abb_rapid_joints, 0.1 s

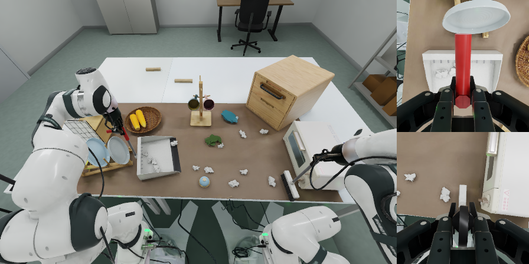R joints 14 -84 -21 -151 -21 92 1, 237 -476 337, 40 4 -92, 10 -100 -1, 20. L joints 16 -28 -10 -124 -4 96 -94, 401 426 306, 0 0 -100, 97 24 0, 20. Camera -129 9 965, 63 3 -78, 3 -100 -2
T_ROB_R: MoveAbsJ [14.5,-83.9,-21.0,-150.8,-21.2,92.2,1.0], vmax, fine, tool0;
T_ROB_R: g_MoveTo 19.7;
T_ROB_L: MoveAbsJ [16.2,-28.3,-10.5,-124.1,-4.4,95.6,-94.3], vmax, fine, tool0;
T_ROB_L: g_MoveTo 19.7;

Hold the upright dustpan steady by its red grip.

T_ROB_R: MoveAbsJ [13.9,-84.9,-17.8,-154.1,-19.5,93.5,4.5], vmax, fine, tool0;
T_ROB_R: g_MoveTo 0.3;
T_ROB_L: g_MoveTo 0.3;
